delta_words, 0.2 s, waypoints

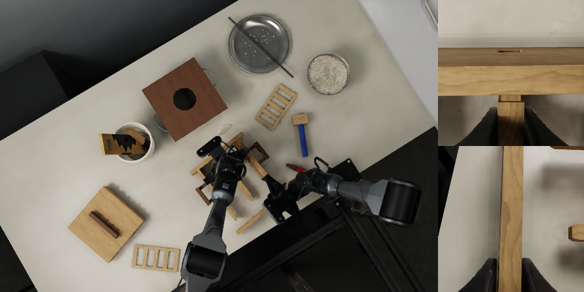R 166 1290 -56, -37 87 -32, -62 2 78, 15. L 26 1304 70, -3 100 8, 79 -3 61, 16. Camera 1331, 0 100 10, 100 0 0

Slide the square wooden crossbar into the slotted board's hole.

R left 4 away 5 tipaway 2 close 1 L left 4 down 6 away 1 tipaway 0 close 15
